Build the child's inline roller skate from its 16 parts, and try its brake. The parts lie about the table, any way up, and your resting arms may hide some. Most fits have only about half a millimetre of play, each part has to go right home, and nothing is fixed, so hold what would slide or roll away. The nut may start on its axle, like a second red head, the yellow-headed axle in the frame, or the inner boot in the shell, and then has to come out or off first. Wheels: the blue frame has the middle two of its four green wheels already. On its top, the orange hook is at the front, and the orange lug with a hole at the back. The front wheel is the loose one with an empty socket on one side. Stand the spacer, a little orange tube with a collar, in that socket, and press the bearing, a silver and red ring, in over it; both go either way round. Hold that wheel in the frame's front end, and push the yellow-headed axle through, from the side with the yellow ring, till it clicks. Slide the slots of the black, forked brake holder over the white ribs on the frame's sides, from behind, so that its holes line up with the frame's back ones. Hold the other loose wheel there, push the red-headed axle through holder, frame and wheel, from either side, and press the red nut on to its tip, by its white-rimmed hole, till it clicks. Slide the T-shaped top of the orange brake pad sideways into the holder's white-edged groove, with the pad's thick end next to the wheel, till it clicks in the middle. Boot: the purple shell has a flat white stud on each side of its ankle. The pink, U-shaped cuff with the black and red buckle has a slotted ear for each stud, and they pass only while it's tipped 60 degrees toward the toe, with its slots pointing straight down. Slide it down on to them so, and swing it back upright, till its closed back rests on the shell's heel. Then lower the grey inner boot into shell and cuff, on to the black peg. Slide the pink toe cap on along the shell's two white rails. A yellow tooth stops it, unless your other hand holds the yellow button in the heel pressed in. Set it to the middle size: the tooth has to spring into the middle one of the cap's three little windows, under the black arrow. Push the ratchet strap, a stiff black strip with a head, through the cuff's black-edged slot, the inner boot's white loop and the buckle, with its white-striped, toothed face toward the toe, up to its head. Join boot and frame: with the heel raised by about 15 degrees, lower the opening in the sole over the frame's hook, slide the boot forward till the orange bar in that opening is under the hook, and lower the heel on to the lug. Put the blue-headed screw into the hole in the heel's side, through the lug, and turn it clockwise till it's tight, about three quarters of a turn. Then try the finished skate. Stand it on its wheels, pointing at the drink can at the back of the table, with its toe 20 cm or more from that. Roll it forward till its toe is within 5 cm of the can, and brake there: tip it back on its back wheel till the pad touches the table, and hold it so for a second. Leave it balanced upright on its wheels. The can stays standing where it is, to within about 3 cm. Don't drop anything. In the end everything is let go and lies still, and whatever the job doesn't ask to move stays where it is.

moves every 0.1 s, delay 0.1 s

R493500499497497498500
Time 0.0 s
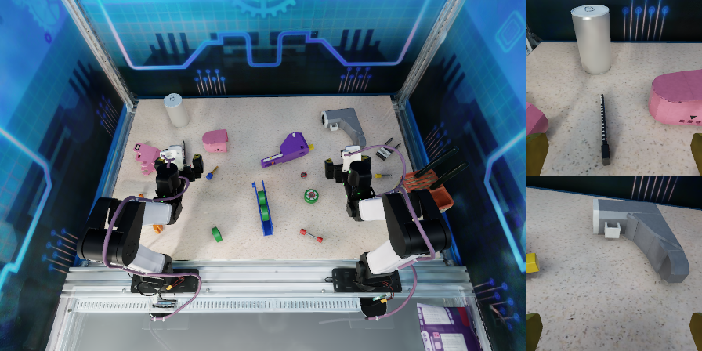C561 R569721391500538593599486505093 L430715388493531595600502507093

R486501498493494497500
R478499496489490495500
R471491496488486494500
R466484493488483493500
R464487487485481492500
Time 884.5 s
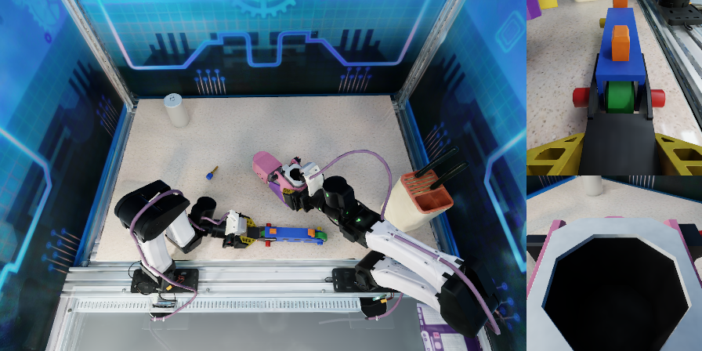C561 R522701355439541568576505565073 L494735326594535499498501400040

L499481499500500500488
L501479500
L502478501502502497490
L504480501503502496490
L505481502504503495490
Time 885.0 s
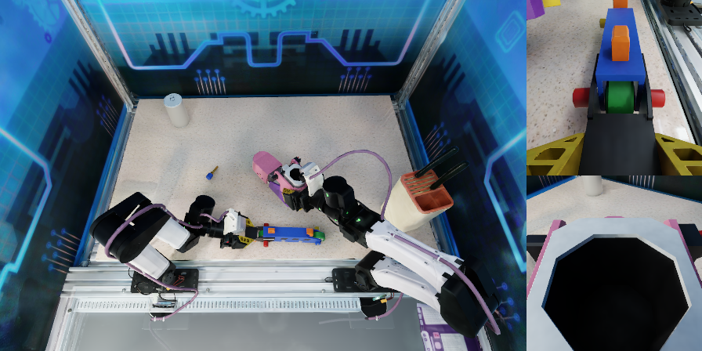C561 R522701355439541568576505565073 L492732325592539499501497400040

L506483504504503495490
L507482504505503494490
L507481504505503494490
L507481505506503493490
L507482505505503494490
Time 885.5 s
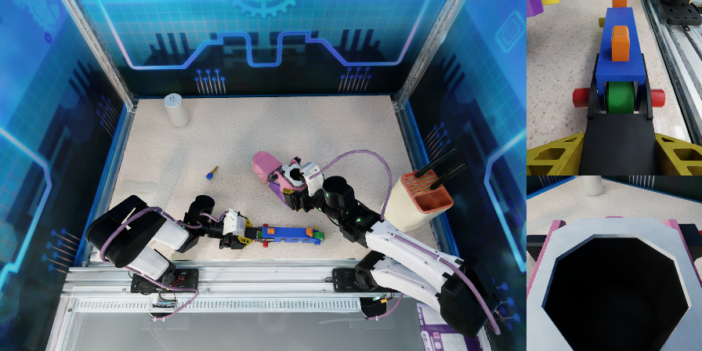C561 R522701355439541568576505565073 L492732324592540499501496400040

L507485504505503495490
L507486503504503495490
L505487502504503495490
L503491500503502496490
L502493500503502497490
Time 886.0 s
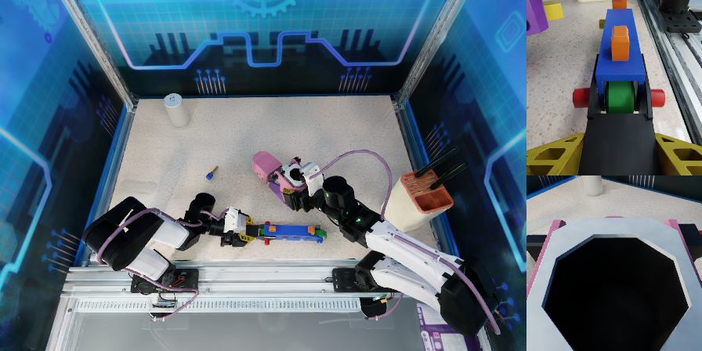C561 R522701355439541568576505565073 L493730325593538498499498400040

L502495501503501497490
L501496502503500498490
L501497502
hold
hold
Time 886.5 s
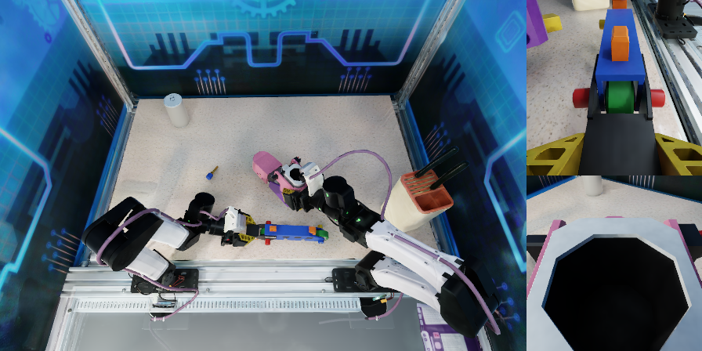C561 R522701355439541568576505565073 L494728325594535498498500400040

hold
L499502500
L499502500
L499502500
L499502500
L499502500
L499502500
L499502500
R498489507498502500490 L501499506499495501490
R495478514497504499490 L503495512500490500490
R493468522495507498490 L505493518500485500490
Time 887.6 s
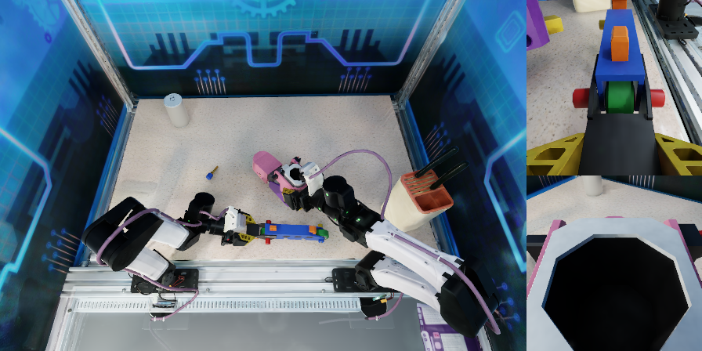C561 R521700356439542567576505565073 L494728326594535499499501400040

R492464527493509497490 L507490521500481499490
R497475523492510496490 L506491521499482499490
R499485523489511493490 L505491524499479499490
R500493524487513492490 L505490527499477499490
R500496525487513491490 L506488528500477498490
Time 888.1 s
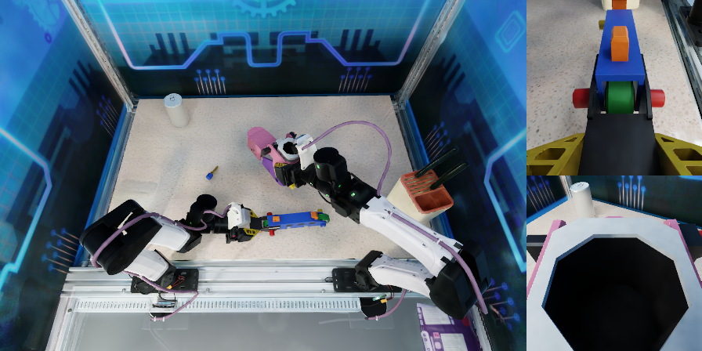C561 R516683367444543571580507559073 L496727331592537514515501401040

R499495528488514491490 L507486531501476497490
R499494529488515491490 L508483536503474496490
R500496527489514491490 L508480536504475495490
R500501529489515491490 L510477541505473494490
R500506530488517490490 L511476545505471493490
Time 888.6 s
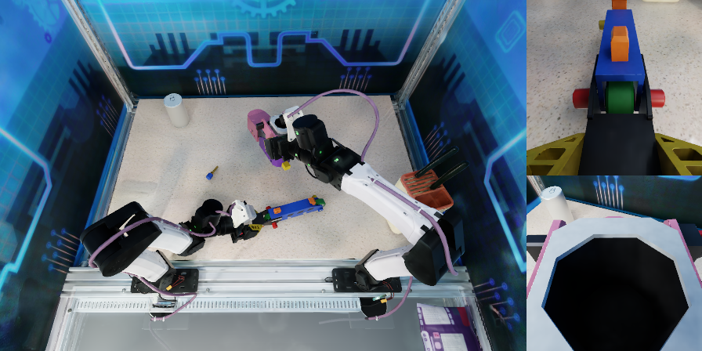C561 R511674381457552574588508547073 L498728336585542532536500407040

R502511526489515490490 L511477541505473493490
R503517526489516489490 L510479543505471493490
R505522525489517488490 L509480545505468494490
R505525525489517488490 L510480549505464493490
R506528522491516489490 L509479552505462493490
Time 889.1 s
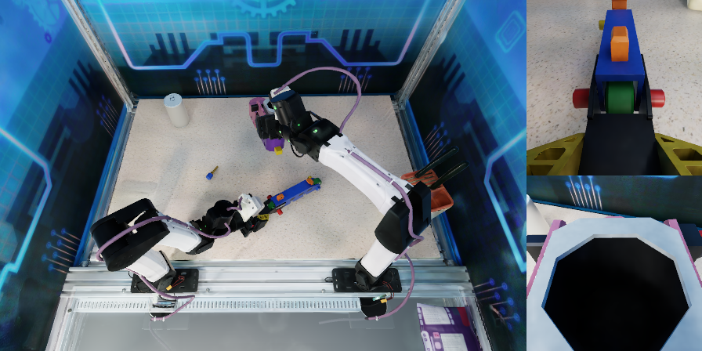C561 R506673397472560575595506530073 L503726345573542554559502419040

R511526508492512490490 L505483552505460494490
R514521499493509491490 L501487551504460495490
R514514495495506492490 L498493549503459496490
R512510495496505493490 L496498547503459497490
R511509496496505493490 L495500545503459498490
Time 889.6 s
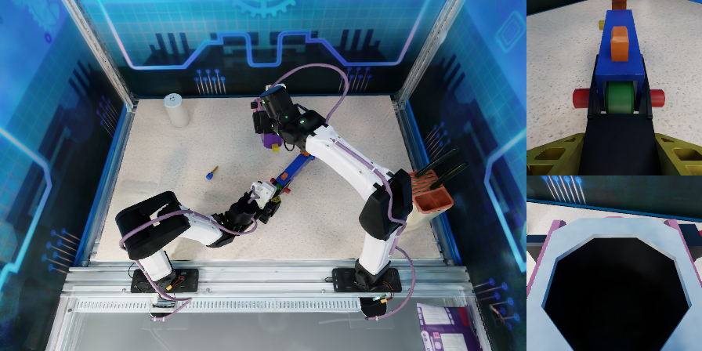C561 R506678400479564574597504524073 L509724358554538575581502441040

R511509496496504493490 L493502543503459498490
R509510496497504493490 L491503541503458498490
R507512496497502494490 L489505539503458499490
R504511496497501496490 L487507535503459501490
R502508497497500498490 L484509530503462502490
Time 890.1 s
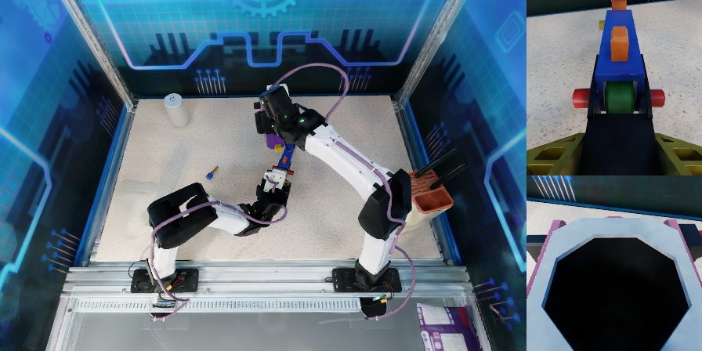C561 R508678400485566574598500520073 L514725372526538589596499473040

R501506499 L480509523503467504490
R500504499 L478510517503470505490
L476510514504473507490
L477508513505475507490
L476506511505477508490
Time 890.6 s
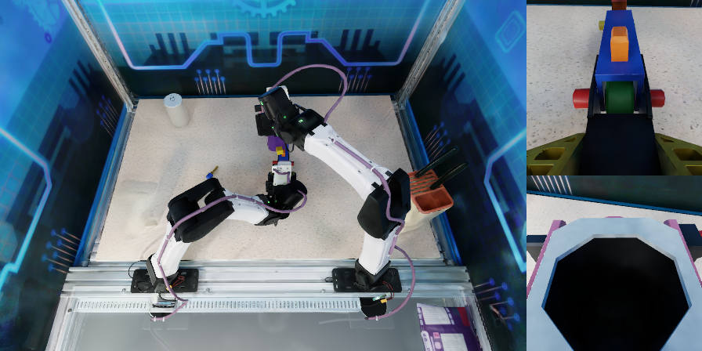C561 R509680399486567573598499520073 L517728380506540592600495496040

L475504509505479508490
L475503509506480509490
L476503509506479509490
L477504509506479510490
L475502507507481510490
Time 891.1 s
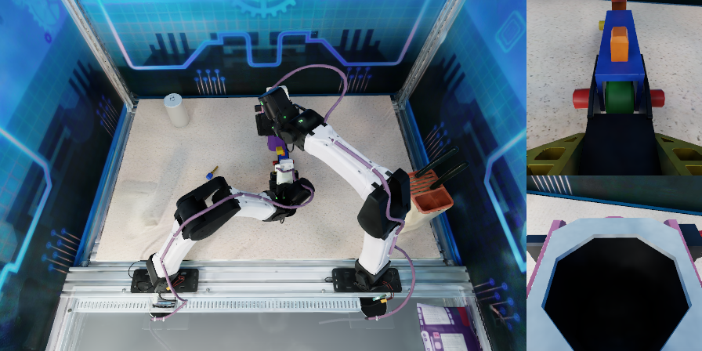C561 R509680399486567573598499520073 L519730383498542591600494505040

L472501504507483511490
L470501503507485512490
L471501503507485512490
L472501503507486512490
L473501503507486512490
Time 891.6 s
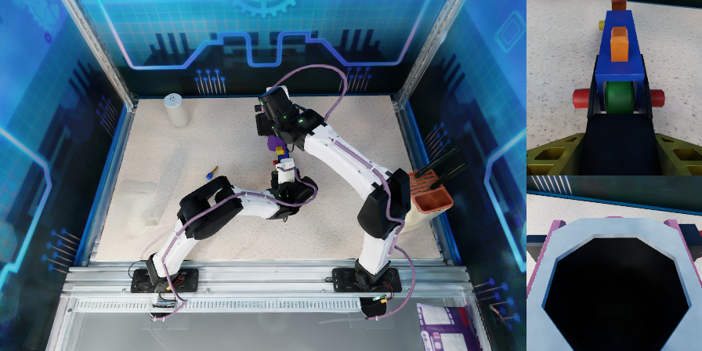C561 R509680399486567573598499520073 L518730383495542591599493508040

L474500502506487512490
L476497502506488511490
L479496501505490509490
L482495501505492507490
L486494501505494505490
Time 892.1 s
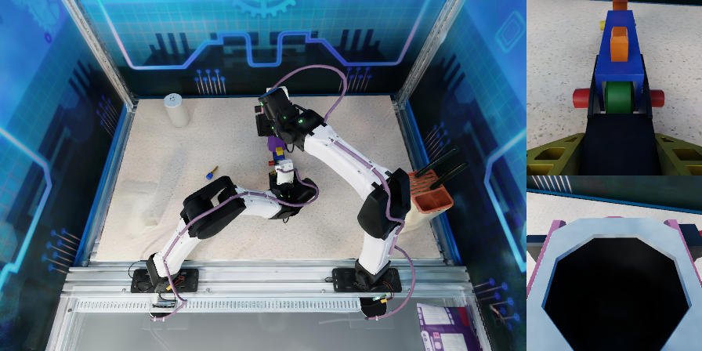C561 R509680399486568572598499520073 L515732383486539591599499515040

L490493502504495503490
L493494502504496502490
L495495502503497501490
R500498501 L497496501
L500497501
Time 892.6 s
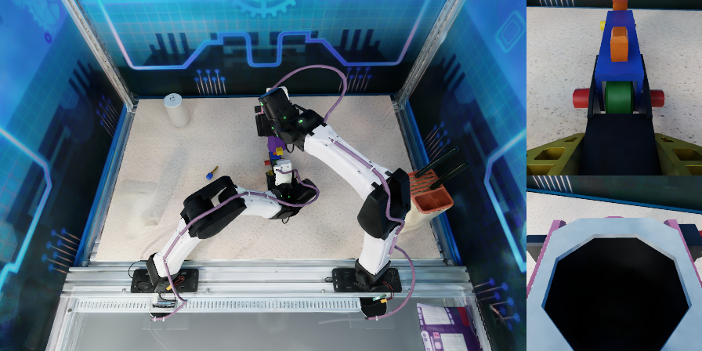C561 R509681399486568572598499520073 L512731384481536591598503519040

L501498500
hold
hold
L502499500
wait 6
R499504503 L502504500
R498509505 L502508500
R497515507 L501512500
R496522507500500499490 L501515500499501499490
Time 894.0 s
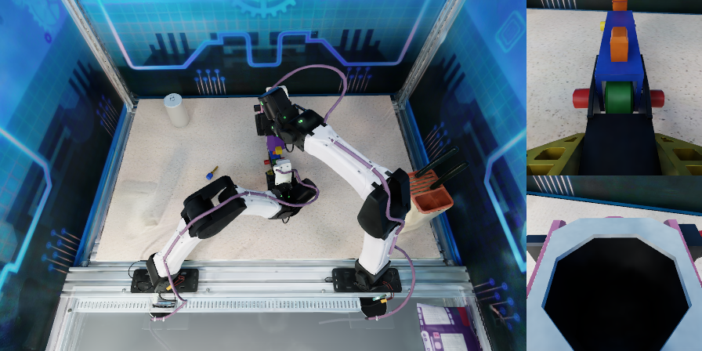C561 R508680399485566573598500520073 L512731384480535592598502520040

R496526507 L500515500
R497526507 L500514499
R497522507 L499513499
R499519505 L498512499
R500518505 L498510498
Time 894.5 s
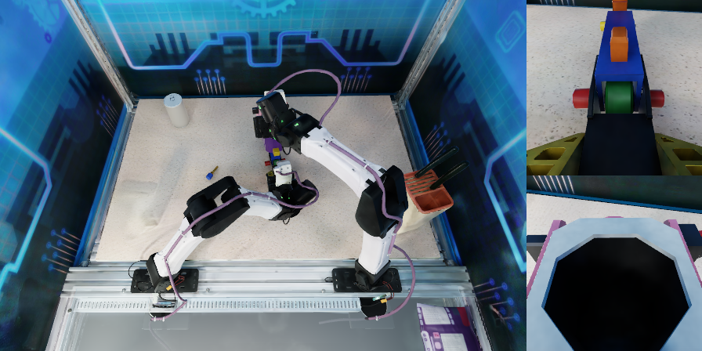C561 R506685401485566573598500520073 L512733384481534592598501520040

R501517503 L498510498
R501519503 L498510498
R501519503 L498510498
R502519502 L497509498
R502516502 L497508498
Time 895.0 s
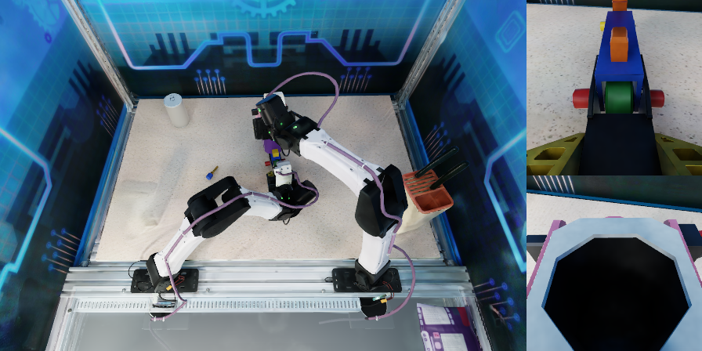C561 R506688402484566574598501520073 L512734384481534592598501520040

R502514502 L498506499
R502511502 L499505499
R502511502 L499504499
R502512502 L499504499
R502512501 L500504499
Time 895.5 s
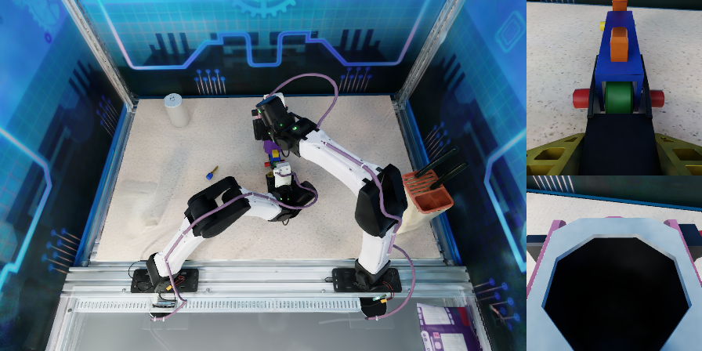C561 R506689402484566574598501520073 L512734384481534592598500520040

R502509500 L499504499
R501505500 L499504499
L499504499
L500503499
L500503499
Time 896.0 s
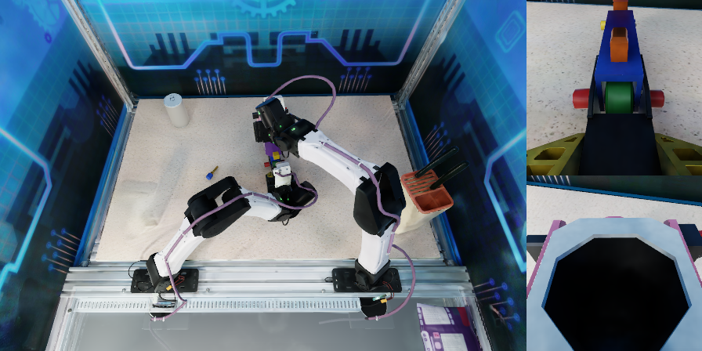C561 R506692402486567573598499520073 L512735384481534592598500520040

L500503499
L500503499
L500503499
L500503499
L500503499
L500502499
L500502499
L500502499
L500502499
L500502499
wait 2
R501501500501500499490
R502503500
R502503500
R502503500
R502503500
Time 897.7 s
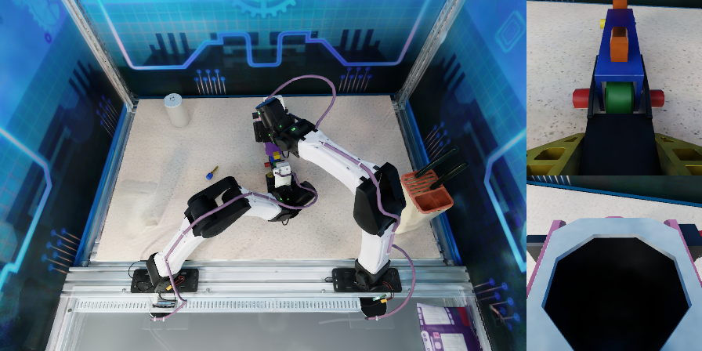C561 R506692402486567573598498521073 L512735384481535592598500520040

R502503499
R502502499
hold
R502499499
R502499499
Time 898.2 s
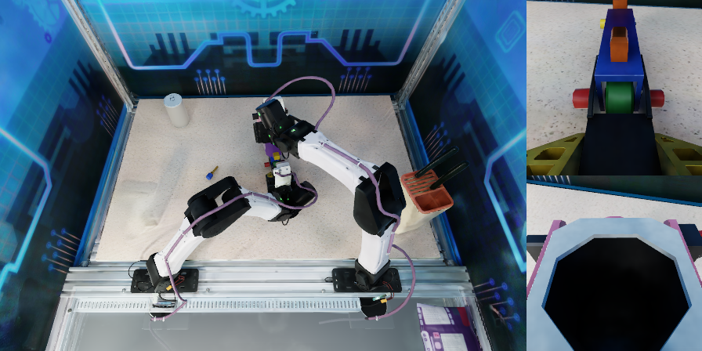C561 R506693402485567573598498521073 L512735384481535592598500520040

R502498499
R502498499
R502498499
R502498499
R502498499
R502498499
R502499499
R501498499
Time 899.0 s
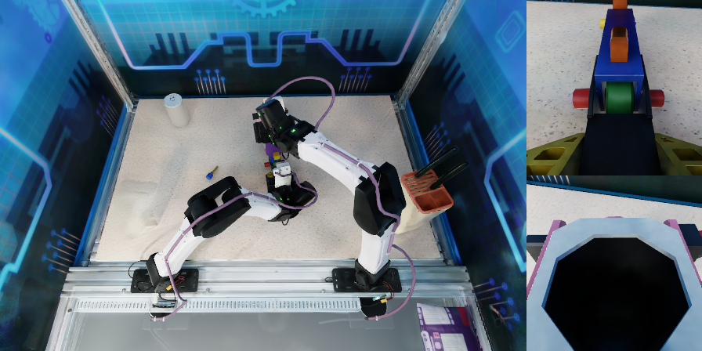C561 R506693403486566573598498521073 L512735384481535592598501520040

R501498499
R501498499
R501499499
R501500498500501500490
R502501497500502500490
R502503497
R502505497
R501505498
R500504499
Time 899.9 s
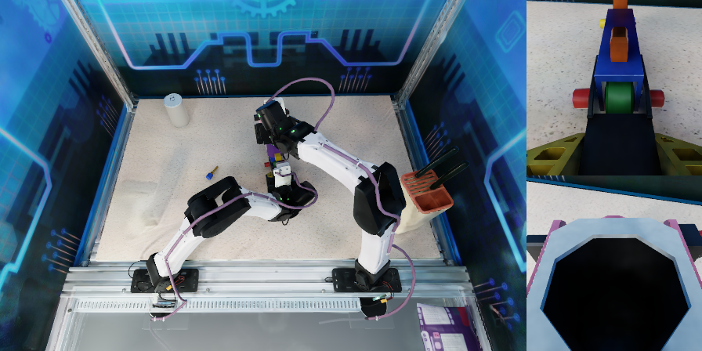C561 R508694402488567573598496520073 L512735384481535592598501520040

R499503499
R499501498
hold
hold
hold
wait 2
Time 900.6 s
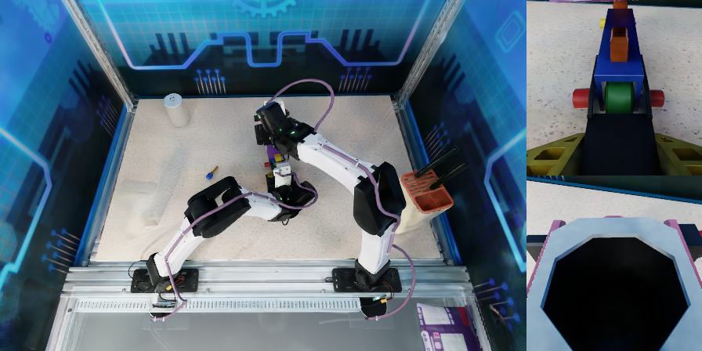C561 R508695402488567573598497519073 L512735384481535592598501520040

hold
hold
hold
R500501500
R500504501
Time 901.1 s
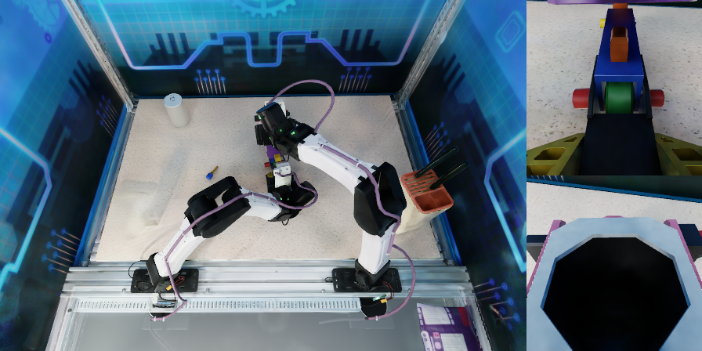C561 R508695402488567574598498519073 L512735384481535592598501520040

R500506501
R500507501
R500508501
R500508502499499500490
R499506502
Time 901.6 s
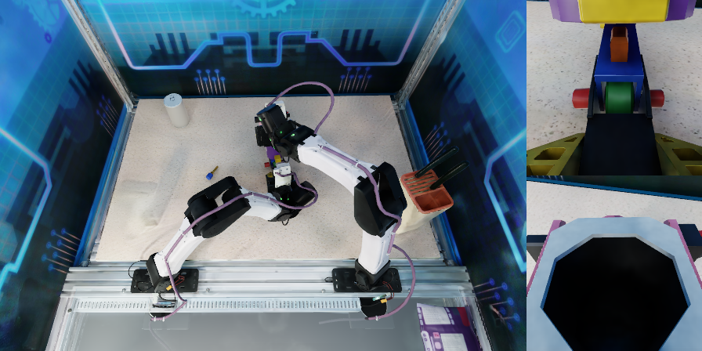C561 R508697402488566574598498518073 L512735384481535592598501520040

R498504501
R498504501
R498504501
R498504501
R498505501
R498504501
R498504501
R498504501
R498504501
R498504501
R498504500
R498503500
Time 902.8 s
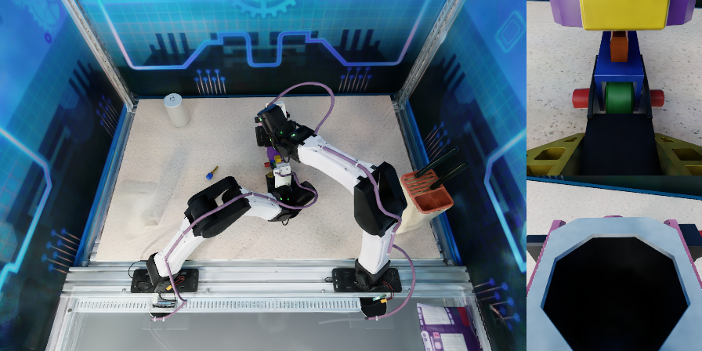C561 R508697402487567573598498519073 L512735384481535592598501520040

R498503500
R498504503
R497505505
R497505507
R496506509
R495506511
R495506513
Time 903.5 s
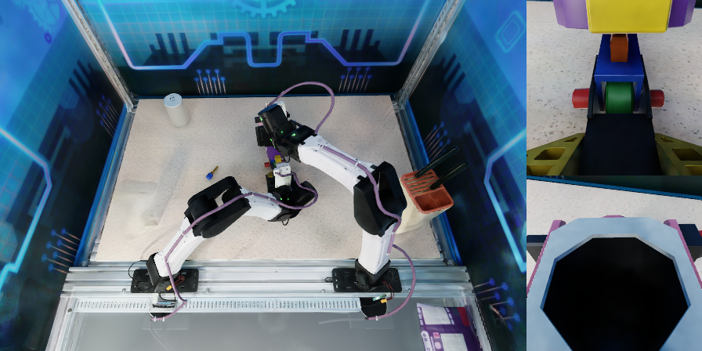C561 R508698403487567573598498519073 L512735384481535592598501520040

R495504514501500500490
R495502514
R496502511
R496502509
R496502507
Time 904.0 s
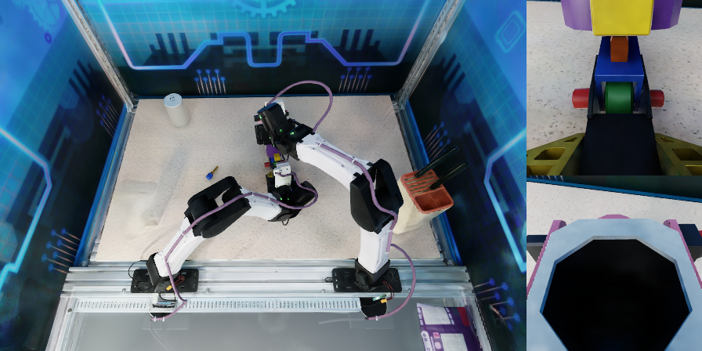C561 R507699405487566574598498519073 L512735384481535592598501520040

R497503506
R497503506
R497503506
R497503505
R498502502
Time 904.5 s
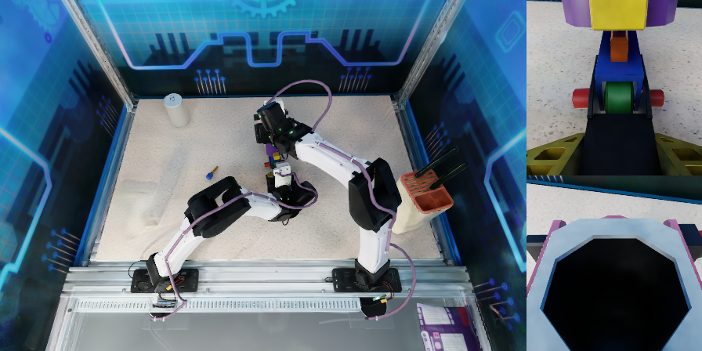C561 R507699407487566574598498519073 L512735384481535592598500520040

R499502501
R499502501
R499502501
R499502501
R499502500
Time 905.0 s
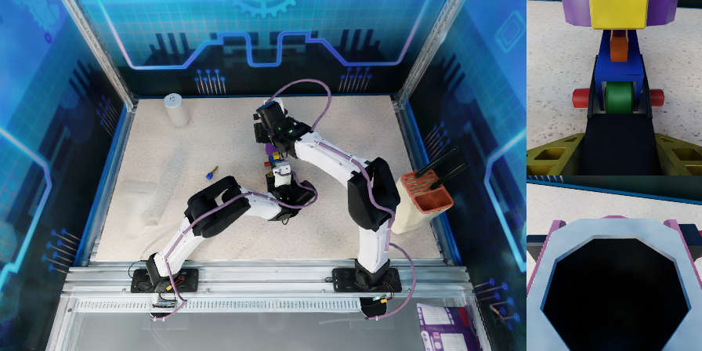C561 R507699407487566574598498520073 L512735384481535592598500520040

R500502500
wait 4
R500503498502500501490
R501504496504501501490
R501506494506501501490
R502505493508501502490
R503503492508500502490 L499501497
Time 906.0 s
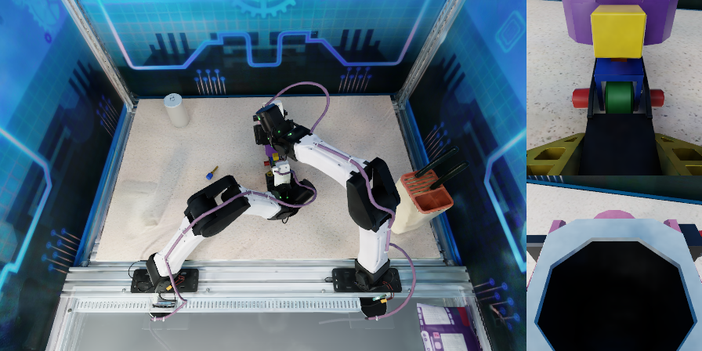C561 R506701406487564575598497519073 L512735385481535592598499520040

R503503492508500502490 L499501497
R502503492508500502490 L499501497
R502504492508500502490 L499501497
R502505491508500502490 L499501497
R503507491507500501490 L499501497
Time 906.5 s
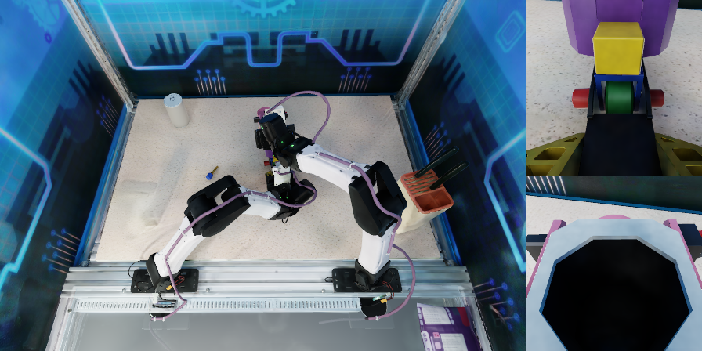C561 R507701405485557581598498519073 L512735385481535592598499520040

R502507493505500500490 L499501497
R502505494 L499501497
R502504495 L499501497
R502504495 L499501497
R502504495 L499501497
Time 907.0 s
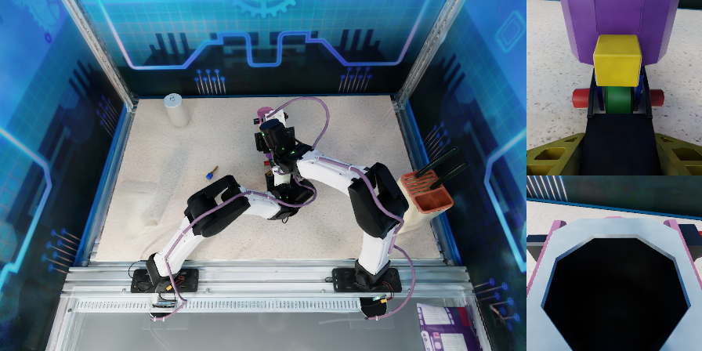C561 R507702404485553584598497519073 L512735385481535592598499520040

R502504495 L499500497
R502504495 L499501497
R502504495 L499501497
R503504495 L499501497
R502504495 L499501497
R502504495 L499501497
R503504495 L499501497
R503504495 L499501497
R502504495 L499501497500500502509
R502504495 L499501497
R502504495 L499501497
R503504495 L499501497
R502504495 L499501497
R502504495 L499500497500500502514
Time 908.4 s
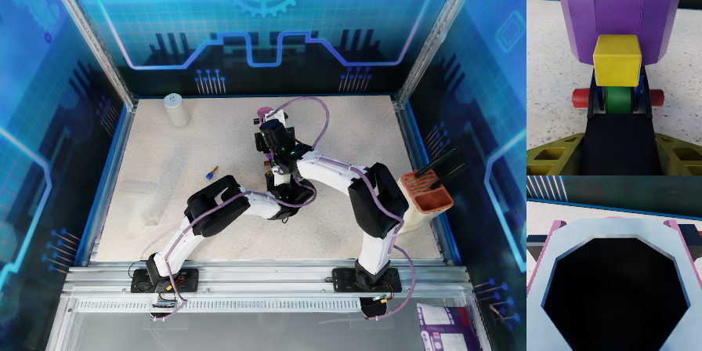C561 R507702404485553584598497519073 L512735385481535592598499520040

R503504495 L500501497500500502505
R502504495 L500498499
R501502495 L500492505502498497495
R501498496 L499489507503498496500
R502498497 L500489506503498496500
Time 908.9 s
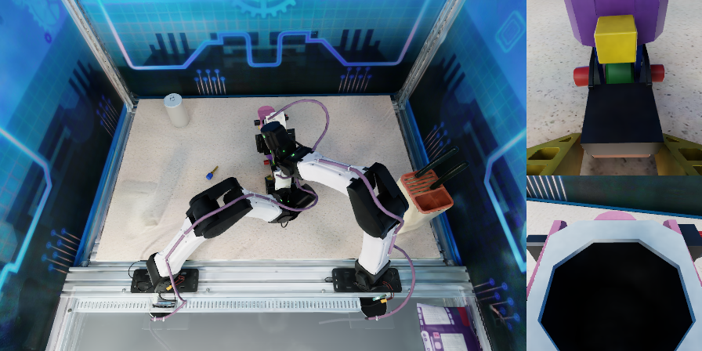C561 R507704404485552584598498519073 L512738382481537591598505518045

R503498497 L500490506503498497500
R502498497 L500490506503498497500
R502498497 L501490505503498497500
R502497498 L502490505502499496500
R503497498 L502491504502499496500
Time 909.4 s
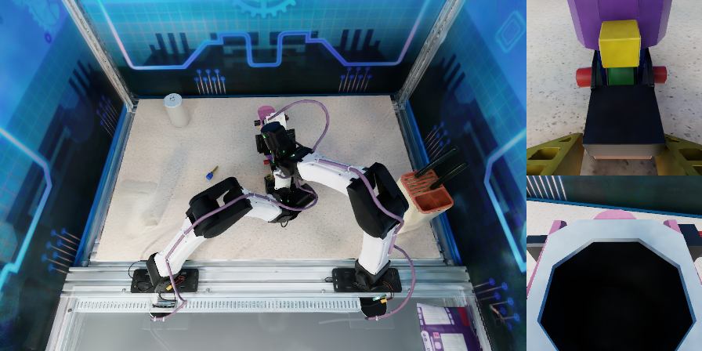C561 R507704404485552584598498519073 L511738383480537591598505519045

R503497498 L503491504502499497500
R502497498 L505492493502500497517
R501497499 L507493482501500498517
R501499498501500500490 L508495473500501499509
R501501498502500500490 L508496469
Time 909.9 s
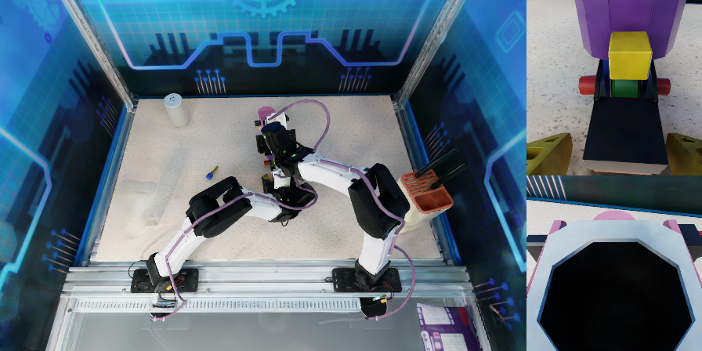C561 R508704403485552584598498519073 L511737382479535591598501522061

R501501498503500500490 L506496469
R501501500503501500490 L502495478
R500501501504501500490 L499496482
R500502501504501500490 L498496484
R500501501504501500490 L500496483
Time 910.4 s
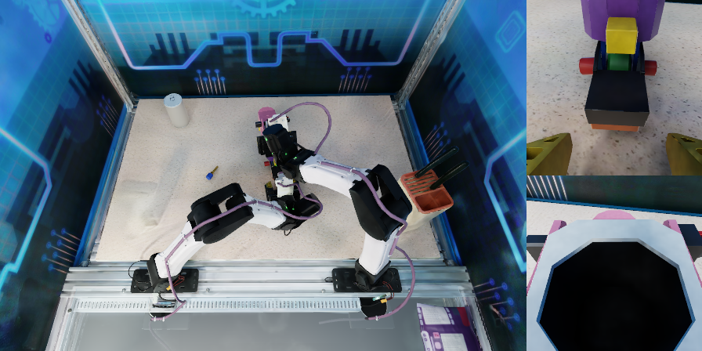C561 R508704402484551585598499519073 L514736376481535592598499521061

R500502501504501499490 L502495482
R499502500504501499490 L502495482
R499502500503501499490 L502495485
R499504499504500499490 L501494488
R500505499505500498490 L500494491
